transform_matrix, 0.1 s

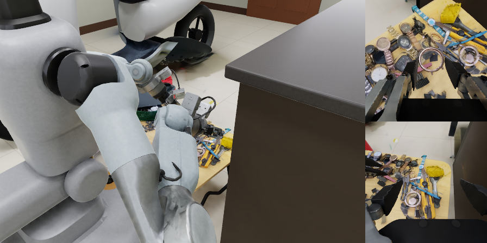R 423 -214 157, 81 12 -58, 13 -99 -2, 92. L 496 -49 75, 36 -51 -78, -74 -66 10, 44. Camera -276 -670 752, 63 53 -56, 64 -77 0
right matrix: 0.573 0.130 0.810 0.423 0.059 -0.991 0.117 -0.214 0.818 -0.019 -0.575 0.157; gripper: 0.092
left matrix: 0.565 -0.744 0.356 0.496 -0.546 -0.661 -0.515 -0.049 0.619 0.097 -0.780 0.075; gripper: 0.044

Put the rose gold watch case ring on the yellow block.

left matrix: 0.557 -0.770 0.311 0.508 -0.568 -0.627 -0.533 -0.075 0.606 0.121 -0.786 0.072; gripper: 0.000
